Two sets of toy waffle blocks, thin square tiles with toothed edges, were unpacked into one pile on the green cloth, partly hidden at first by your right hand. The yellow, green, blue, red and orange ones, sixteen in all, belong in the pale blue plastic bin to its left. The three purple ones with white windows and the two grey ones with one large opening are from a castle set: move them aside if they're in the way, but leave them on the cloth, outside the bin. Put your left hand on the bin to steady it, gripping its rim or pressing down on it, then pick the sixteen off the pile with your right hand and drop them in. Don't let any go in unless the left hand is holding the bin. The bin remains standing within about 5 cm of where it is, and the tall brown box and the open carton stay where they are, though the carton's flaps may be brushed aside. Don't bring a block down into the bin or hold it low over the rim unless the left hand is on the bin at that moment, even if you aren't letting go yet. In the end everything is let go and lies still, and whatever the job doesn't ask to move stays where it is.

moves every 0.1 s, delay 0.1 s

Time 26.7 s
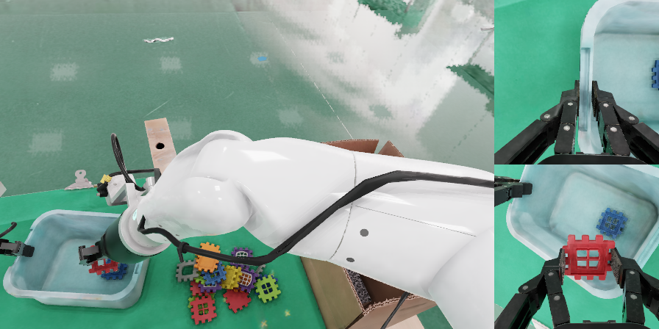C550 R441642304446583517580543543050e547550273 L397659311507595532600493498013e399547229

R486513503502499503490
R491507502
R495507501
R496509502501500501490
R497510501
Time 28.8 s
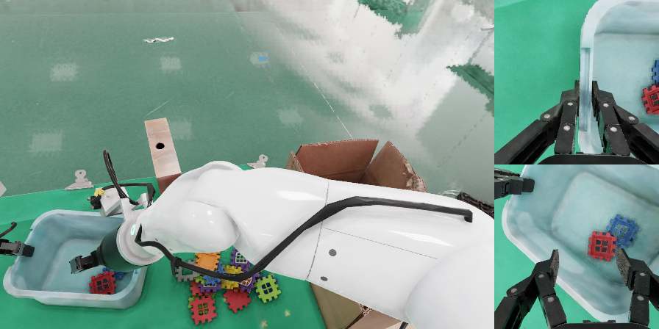C550 R440647304446582516575539553064e546553271 L397659311507595532600493498013e399547229

R524488502503492493500
R524493504504492493500
R531497503505487490500
R536501506506486489500
R534504508506487489500
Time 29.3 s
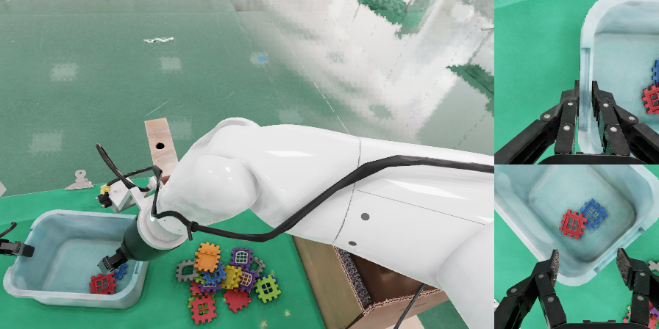C550 R454645305456589513566522572064e549545275 L397659311507595532600493498013e399547229

R533510508505487489500
R531511509506487489500
R529512507506487489500
R529513508506485489500
R530514510506486489500
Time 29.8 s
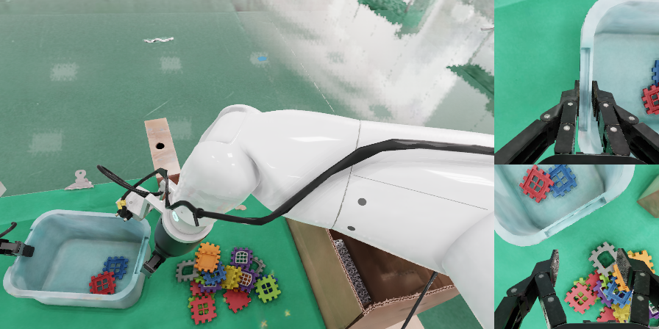C550 R471652308472595513547501588064e548541275 L397659311507595532600493498013e399547229

R531515510506487489500
R519508505503492494500
R517507505502494495500
R520508506503493495500
R521509505503494495500
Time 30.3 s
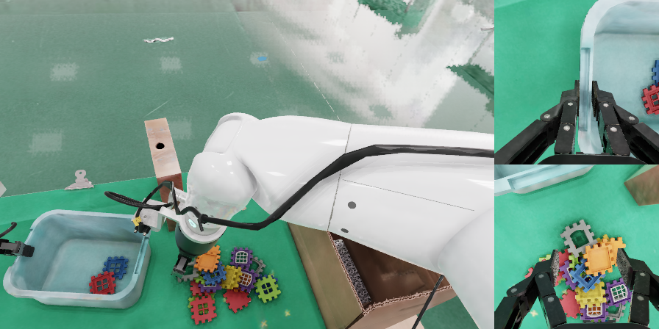C550 R482657311481597516530490595064e548541275 L397659311507595532600493498013e399547229

R517507504502495496500
R510504503501497497500
R508503503
R509503502501499499500
R509503502
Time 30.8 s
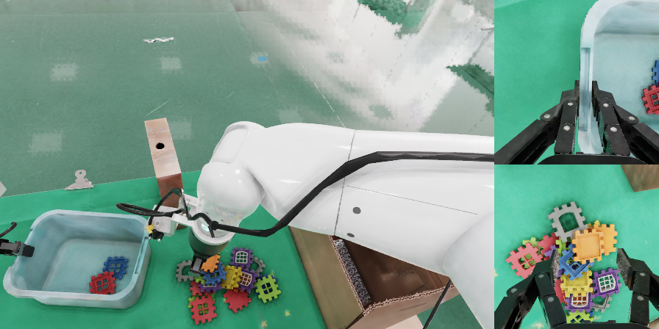C550 R487660312485597517524487596064e549542275 L397659311507595532600493498013e399547229

R508502502
R507502502500499499500e505506498
R508502502e505507498
R508503501
R506501501
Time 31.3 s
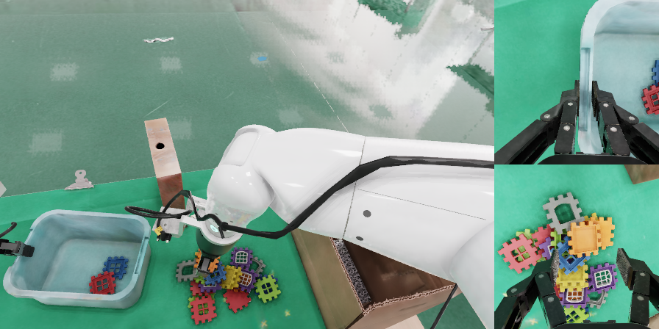C550 R492661313486597518523486596064e551544275 L397659311507595532600493498013e399547229

hold
hold
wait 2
R500500496500504500500
R500500492500508500500
R499502486499513501500
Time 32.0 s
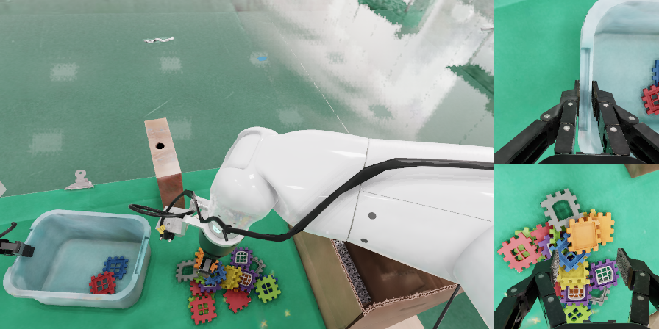C550 R492661312486597519530486595064e552545275 L397659311507595532600493498013e399547229

R500504483498517501500
R499505483497517501500
R498504484497517501500
R498504485498518501500
R498505485498518501500
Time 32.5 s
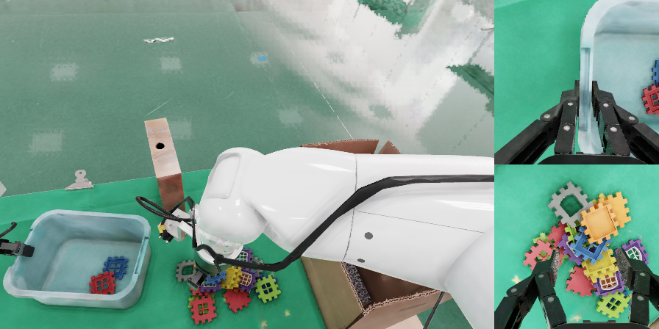C550 R492663305490598518561491579064e550547274 L397659311507595532600493498013e399547229

R498505485498518501500
R498505485498518502500
R497505485497518502500
R498506485497518501500
R498505485498518501500
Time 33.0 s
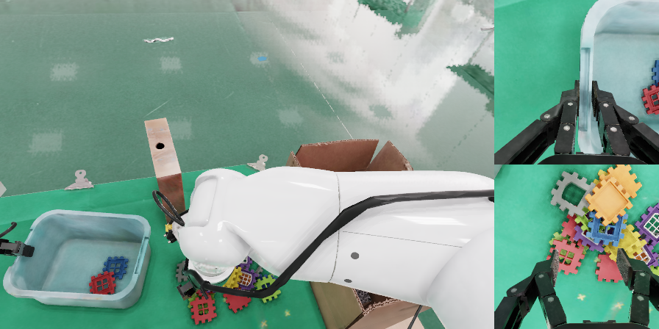C550 R492665299494598517585496552064e547550273 L397659311507595532600493498013e399547229

R498505484498518501500
R498504485498516501500
R497503486498512501500
R498502488498509501500
R498502492499506501500
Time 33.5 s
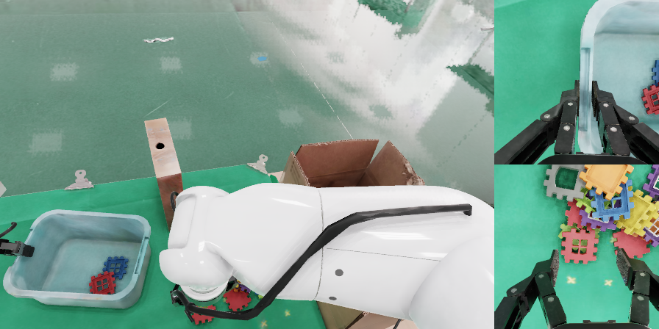C550 R492667293497599515596499527064e544553271 L397659311507595532600493498013e399547229

R499501493499504501500
R499501492499503500500
R500501492500503500500
R499501491500503500500
R499501494
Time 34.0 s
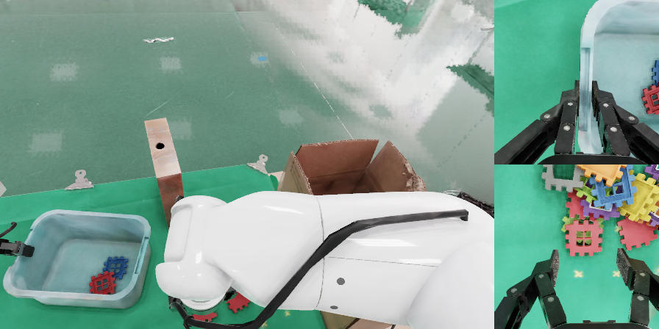C550 R492667290497599515598500521064e544555271 L397659311507595532600493498013e399547229

R499501498
hold
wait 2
R500507501
R500514502500500501500
R499523502501499502500
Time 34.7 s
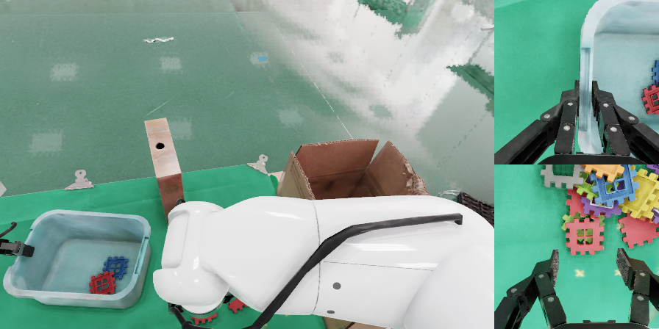C550 R491670290496599515598501521064e544557270 L397659311507595532600493498013e399547229

R500529504
R502528503501500501500
R500522502e501518490
R499516501
R499512501
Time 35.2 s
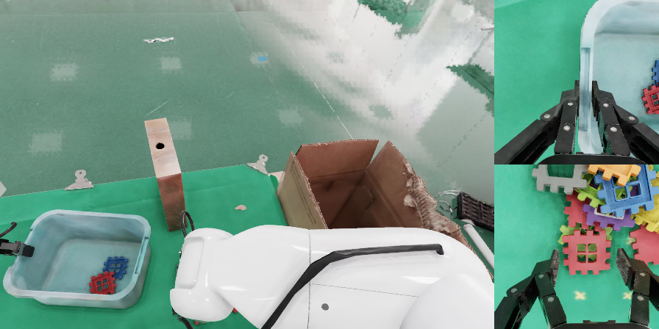C550 R492682292495599516598501521064e545563266 L397659311507595532600493498013e399547229

R497507500
R498505500
R499502500500500500477
R499501500500500500477
R499500500500500500484
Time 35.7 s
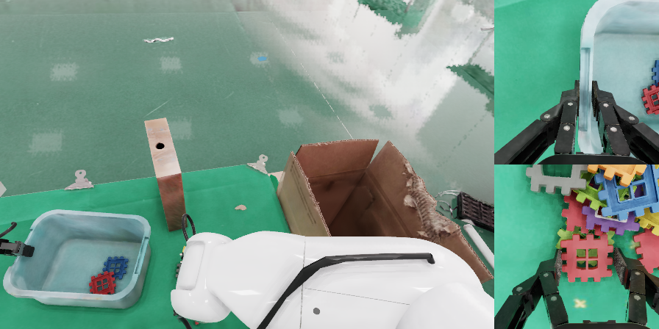C550 R491684292494598516598502521050e545565265 L397659311507595532600493498013e399547229

R501501500500500500492
R501501500500500500492
R501500500500500500492
R501495500
R501490499
R498478499e503495503
R496469499e502491506
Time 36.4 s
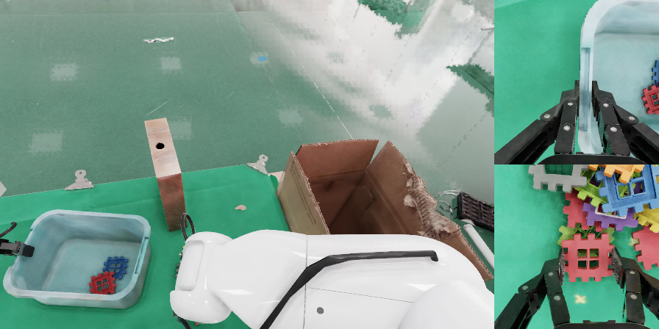C550 R491680291495599516598502521050e545563266 L397659311507595532600493498013e399547229

R493463502
R491461502499500501490
R489467503
R488474503
R492486501
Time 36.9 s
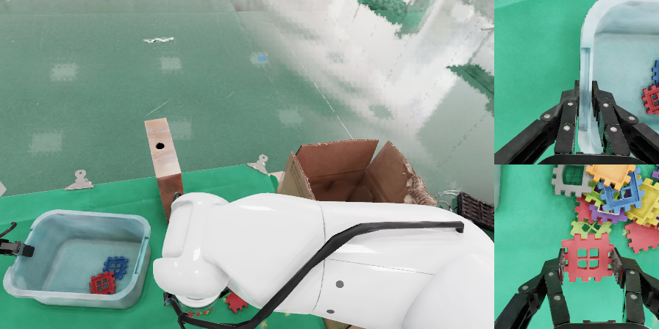C550 R488665292494599515598503521050e544557270 L397659311507595532600493498013e399547229

R495494500e501492504
R498498499e503495503
R497498500
R498498500
R498499500
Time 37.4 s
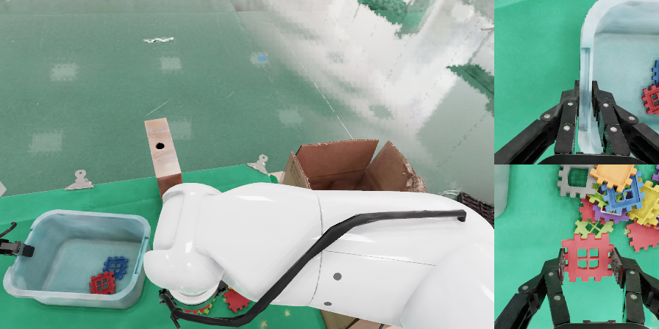C550 R487663292494599515598503521050e543554271 L397659311507595532600493498013e399547229

hold
hold
R490493503500499503490
R481487505501498505490
R469477509502497508490
R462471510502495510490
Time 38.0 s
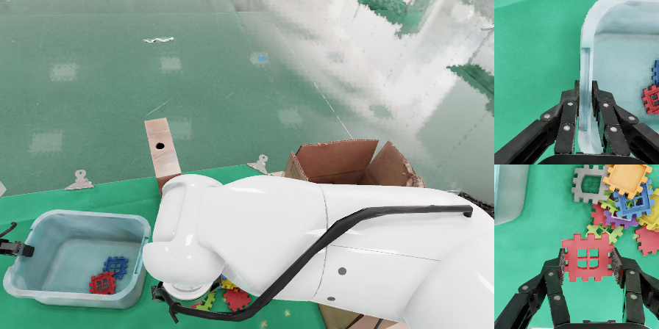C550 R480658294487598516597509524050e543552272 L397659311507595532600493498013e399547229

R457466513502494512490e506481508
R458465512501494513490e509482507
R456467514502494514490
R455471514503495515490
R460484512503496513490
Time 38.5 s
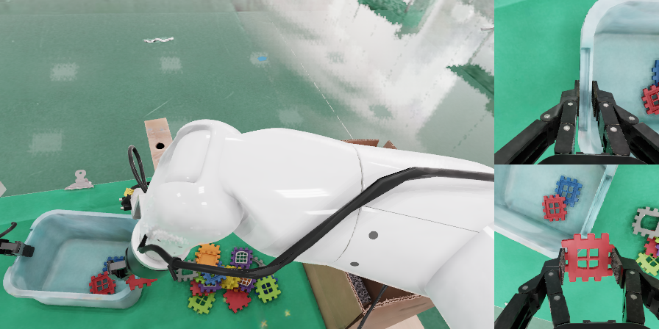C550 R456640300462591517588530536050e546548273 L397659311507595532600493498013e399547229

R465496510503496511490
R473503507503498509490
R477512507502498507490
R480519506501498506490e499514494
R483519504500499505490
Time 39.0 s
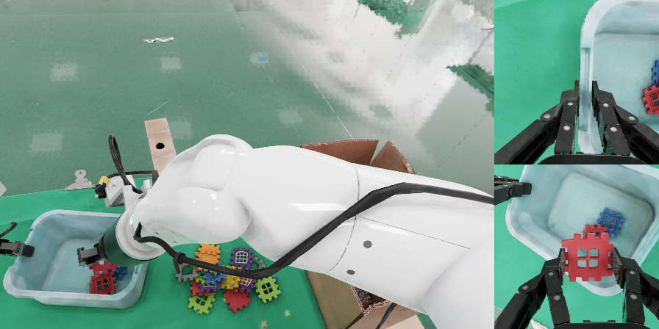C550 R442642305447583519581541542050e547553272 L397659311507595532600493498013e399547229

R486515500500498504490
R490511499500499503490
R492510499
R494510500
R495509500
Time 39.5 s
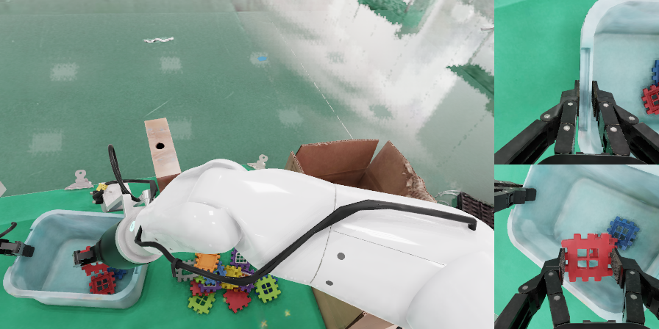C550 R437646305444580519578545544050e546557270 L397659311507595532600493498013e399547229

R496509499500499501490
R496508499
R497509499
R497506499
R497504498500500500516
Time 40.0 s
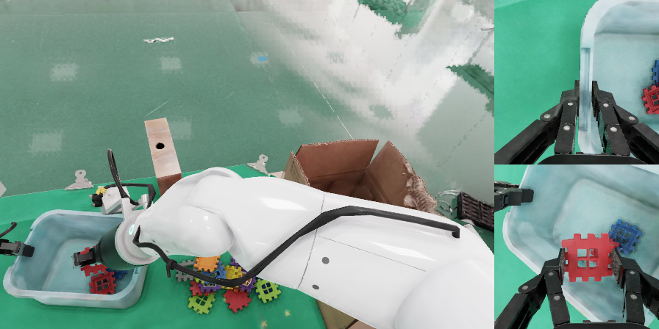C550 R435650306443580519577545544050e544559269 L397659311507595532600493498013e399547229

R498504498500499500516e499496502
R499504499500500500512e499496502
hold
hold
hold
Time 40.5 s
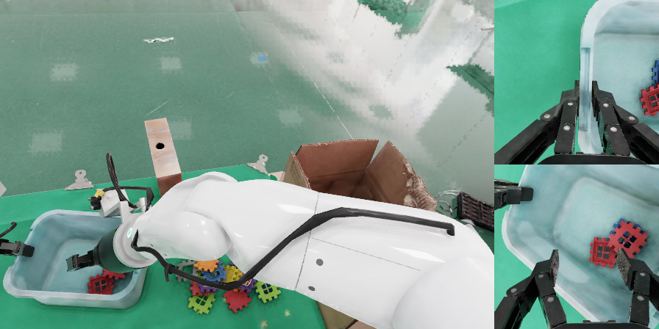C550 R434651306443580518577545544064e544558269 L397659311507595532600493498013e399547229

hold
hold
R509493498499500499500
R518486497499500497500
R528484499499501495500
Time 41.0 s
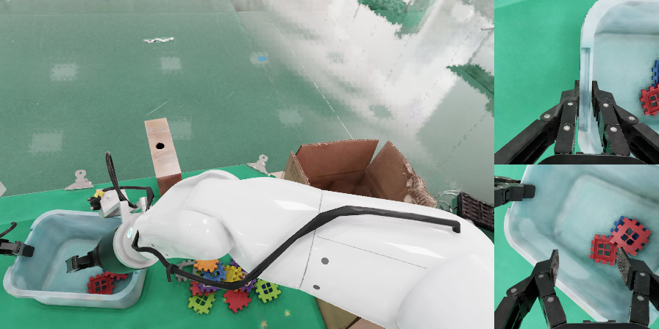C550 R436649305443580518578545544064e545557270 L397659311507595532600493498013e399547229

R533485498499500495500
R534487497499500495500
R537491499498502494500
R538495499498501493500
R540497499498501493500
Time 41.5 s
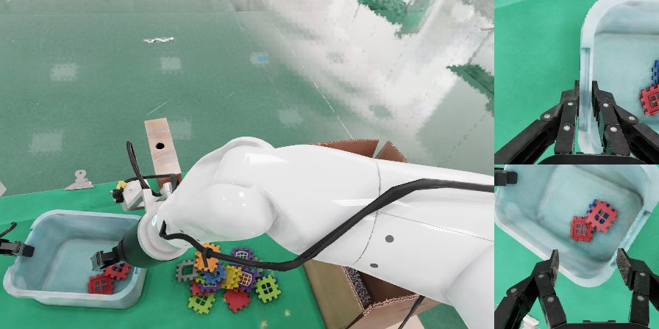C550 R454643303452586516582538543064e554549273 L397659311507595532600493498013e399547229

R524499499499501496500
R524503499499501496500
R532507498498500494500
R540509500497501492500
R524505500498501495500
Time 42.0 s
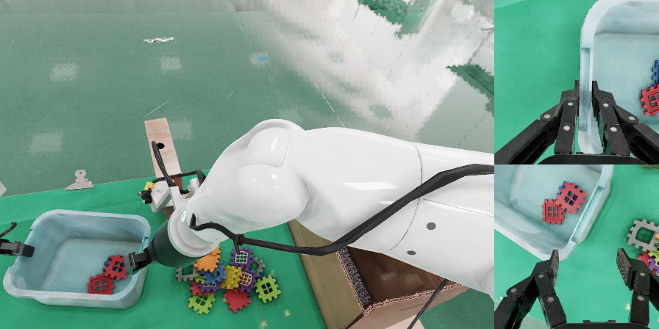C550 R469644302461591514586531541064e559546274 L397659311507595532600493498013e399547229

R523507500499501495500
R530511499498501494500
R538514499498501493500
R524508500499501495500
R523509500499501495500
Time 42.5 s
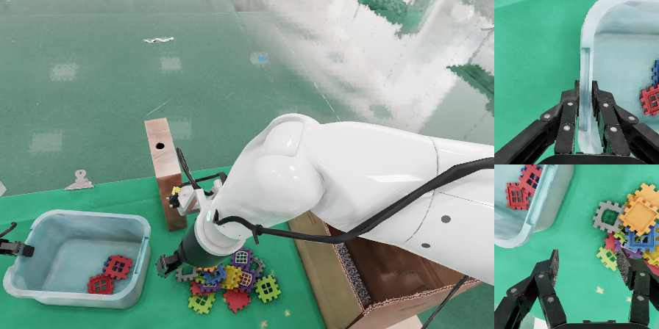C550 R482649302470595512589523540064e562544274 L397659311507595532600493498013e399547229

R528512500498501494500
R537516499497501492500
R524510499498501495500
R522510499499501496500
R530513499498501495500
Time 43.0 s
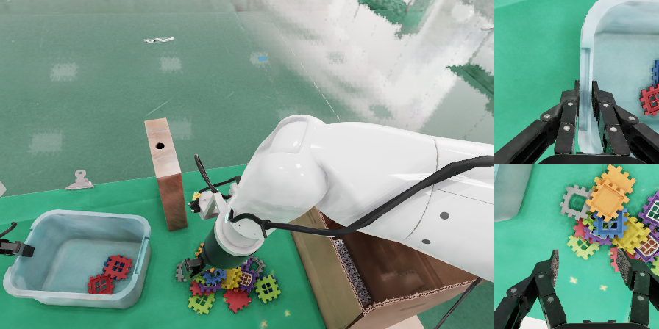C550 R492654303478597510591517539064e563544274 L397659311507595532600493498013e399547229

R538517498497501493500
R524511498498501495500
R523510497498501496500
R530511498498501495500
R539514498498502493500
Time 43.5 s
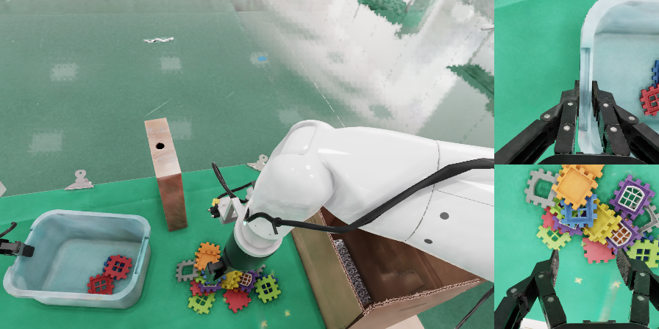C550 R508660303487599508592509537064e566545273 L397659311507595532600493498013e399547229

R524509497499501496500
R522508498499500497500
R524508498499500497500
R526508498498501496500
R521506498499501497500
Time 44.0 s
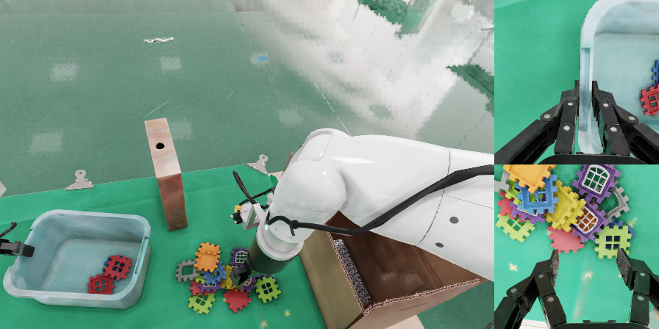C550 R520664303494600506593503537064e569546272 L397659311507595532600493498013e399547229

R517505498e506505497
R511504498
R509503498
R508502498
R510503499
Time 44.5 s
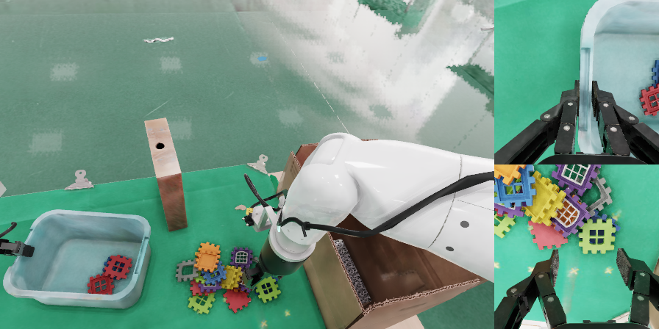C550 R525665302495600506593502536064e572546271 L397659311507595532600493498013e399547229

R508503499499500499500
R508502498
R507502498
R507502498
R504502498
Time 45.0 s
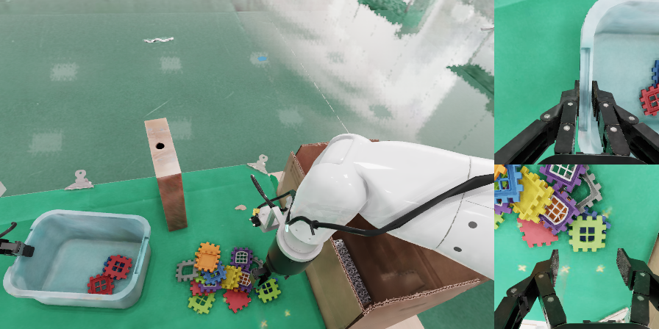C550 R528666303496600506593502537064e573546270 L397659311507595532600493498013e399547229

R502501497
R501501497
R501501498
R501501498
R501501498
R501501498
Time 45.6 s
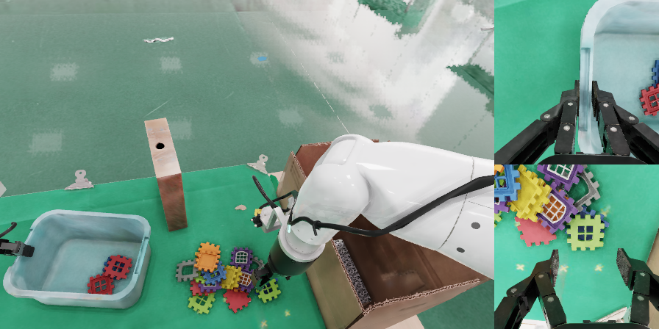C550 R529666302496600506593502537064e574547270 L397659311507595532600493498013e399547229

hold
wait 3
R500508500
R499515501
R499524501
R498529502
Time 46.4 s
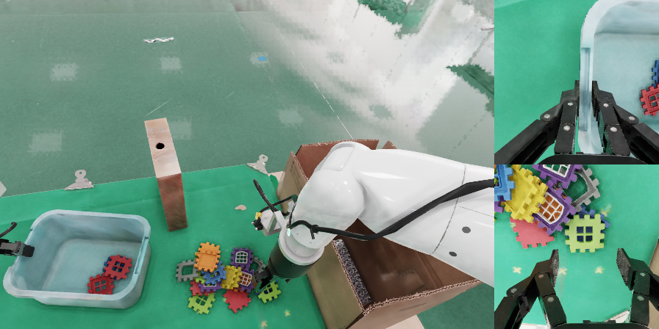C550 R529672303496600505593502536064e573550269 L397659311507595532600493498013e399547229

R499528501
R498523501
R497517501
R498512500
R498507501
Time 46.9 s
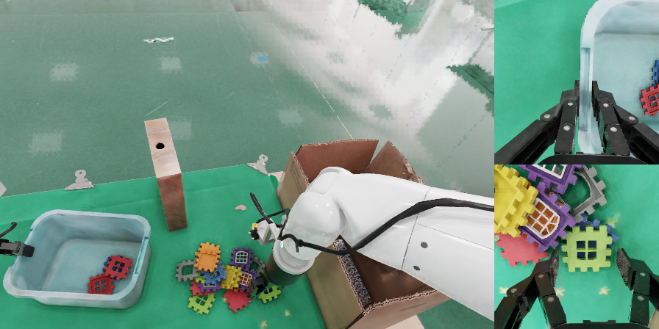C550 R529682303496600505593502536064e570555268 L397659311507595532600493498013e399547229

R499505501
R499503501501499500477
R499501501500499500477
R500501501500500500484
R499502499500500500492
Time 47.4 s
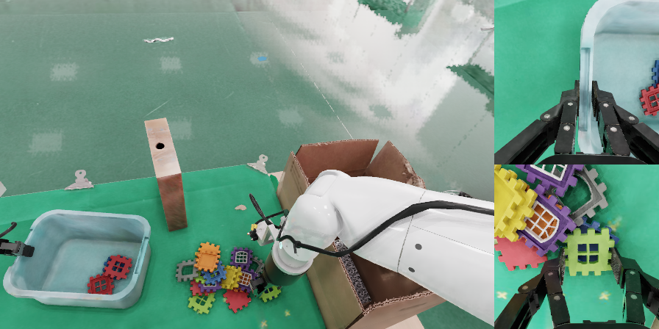C550 R529683303496600505593502536050e569556268 L397659311507595532600493498013e399547229

R499502499500499500492
R499502499500499500492
R499497498
R499491498
R498479499
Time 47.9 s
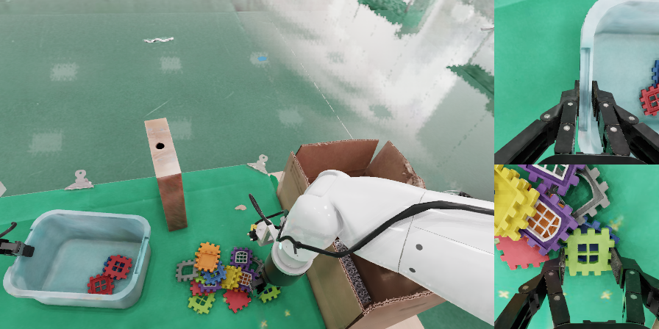C550 R528682302496600505593502536050e569555268 L397659311507595532600493498013e399547229

R498469502
R494463503
R491461504
R489468504
R490475504
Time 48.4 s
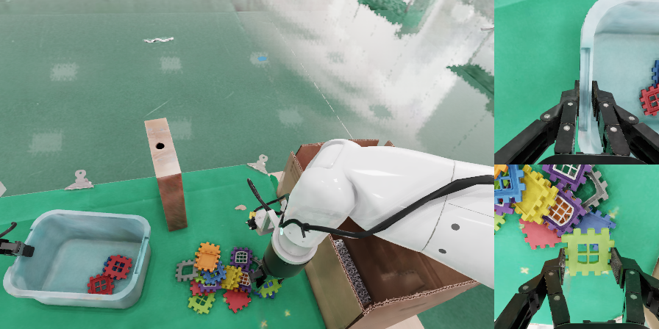C550 R526666302496600505593502536050e571547271 L397659311507595532600493498013e399547229

R493487502
R495494502
R498499500
R498499500
R498499501
R499499501
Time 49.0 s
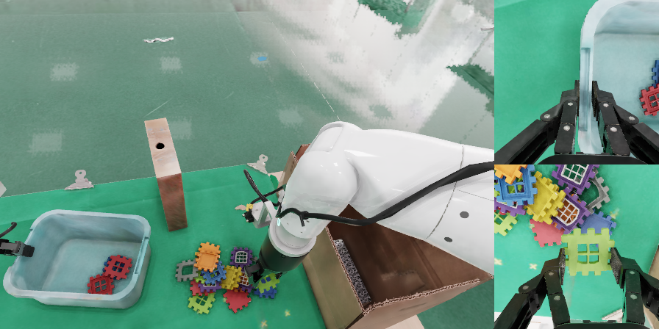C550 R524663303496600505593502536050e570545272 L397659311507595532600493498013e399547229

hold
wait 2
R491491501501498501476
R483483502502496502490
R469472504504493504490
R462466504506491505490
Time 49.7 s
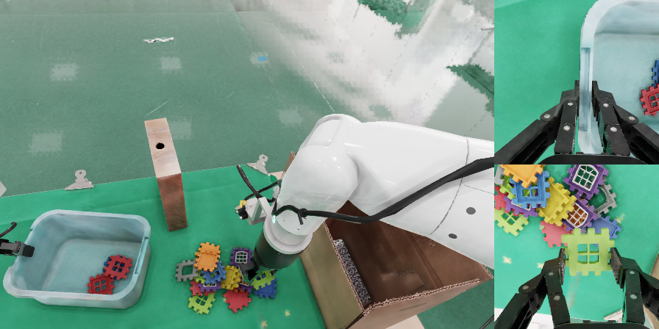C550 R518656303493599508591503541050e569542273 L397659311507595532600493498013e399547229

R456463505505489505490
R456464505503487505490
R452465505504486506490
R452468504504486506490
R457475502504488506490
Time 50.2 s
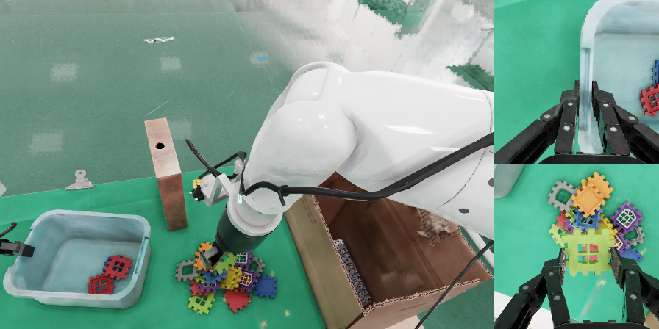C550 R494638305481597512578507562050e563534276 L397659311507595532600493498013e399547229

R462481503504490506490e489488503
R465485502504490505490e490490502
R477490502503494503490
R476493501503494503490
R469494502504492505490
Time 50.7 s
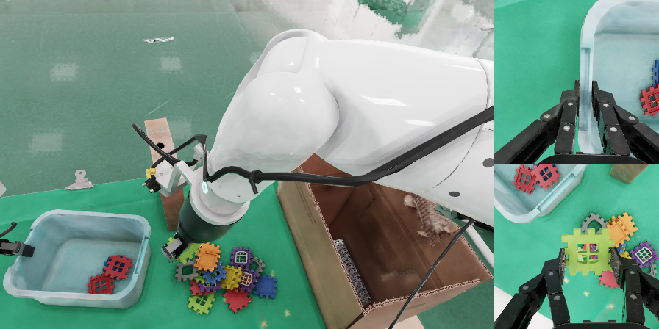C550 R480632305472595514568509573050e558531277 L397659311507595532600493498013e399547229

R461492503505490506490
R477496502503494503490
R476501501504494504490
R469506503506492506490
R463508501506491506490
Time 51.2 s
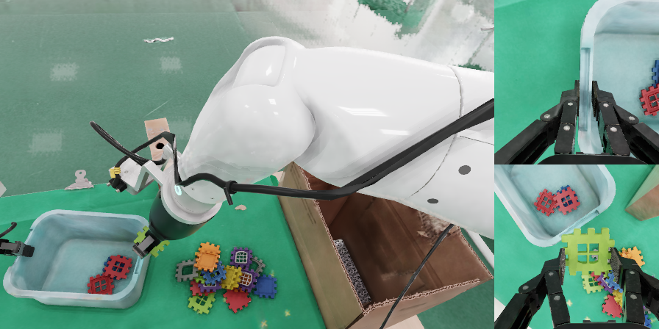C550 R464629307461590518555507583050e555533277 L397659311507595532600493498013e399547229

R478506500503495503490
R480511501504495504490
R475517504506493506490
R471523501507492506490
R474526503507494506490
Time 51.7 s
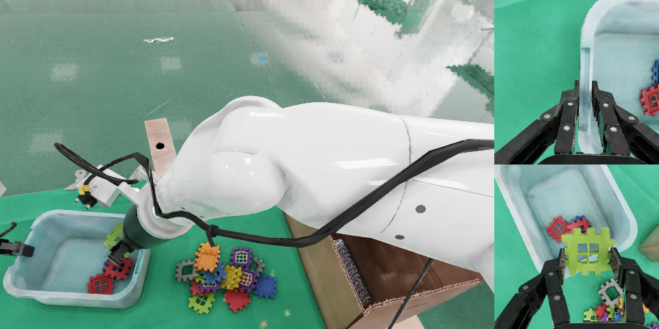C550 R450635308451584522544502590050e553542275 L397659311507595532600493498013e399547229

R476529502507494505490
R479532502506494505490
R486520500504496503490
R490521500502497502490
R486523502503495503490
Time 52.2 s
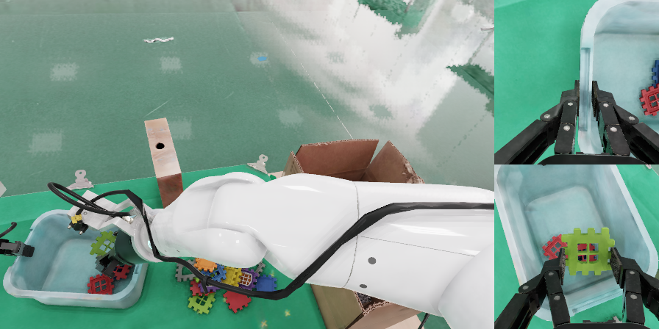C550 R441646310443578525536496593050e552554271 L397659311507595532600493498013e399547229

R489527500501496503490
R490522498500497502490
R492514499
R493511498500499501490
R495511499
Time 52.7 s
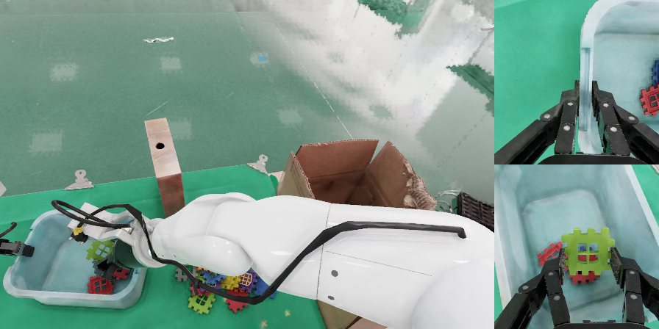C550 R436655311439576524530494595050e548560269 L397659311507595532600493498013e399547229

R497511499
R497509499
R496508499
R497508499
R497507499
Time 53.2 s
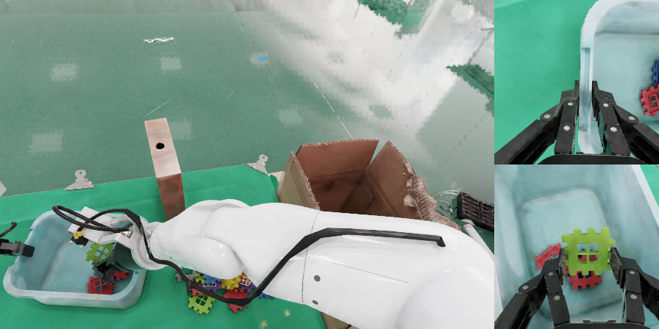C550 R435659311439576524530494595050e546561268 L397659311507595532600493498013e399547229

R498506499500500500516
R498504498500500500516
R499503498500500500513
R500502500
R501502500
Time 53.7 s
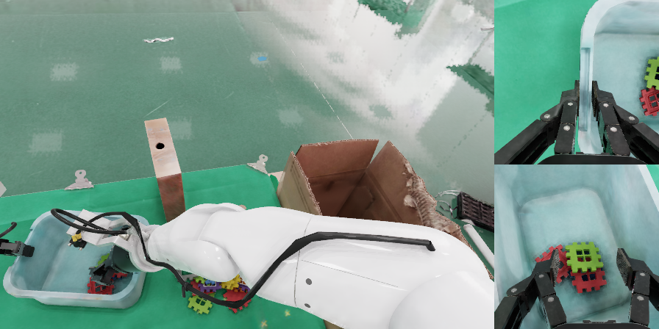C550 R434661311439576524530494595064e544562267 L397659311507595532600493498013e399547229

R501502499
R500502499
hold
hold
hold
